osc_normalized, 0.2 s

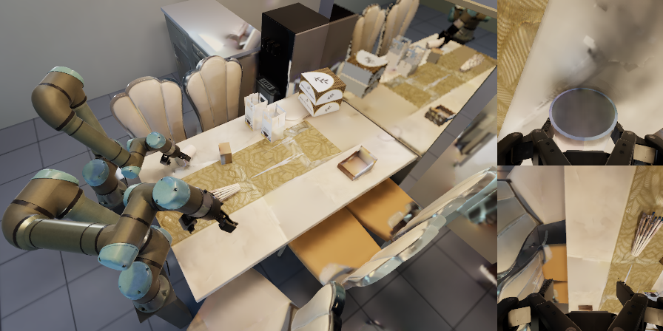R 371 -348 414, 47 0 -88, -2 100 -1, 88. L 419 292 40, 38 21 -90, -49 87 0, 77. Camera 204 -728 1212, 34 51 -79, 84 -55 0

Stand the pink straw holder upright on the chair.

[0.000, 0.000, 0.000, 0.000, 0.000, 0.000, -1.00, 0.000, 0.000, 0.000, -0.003, -0.004, 0.000, -0.38]
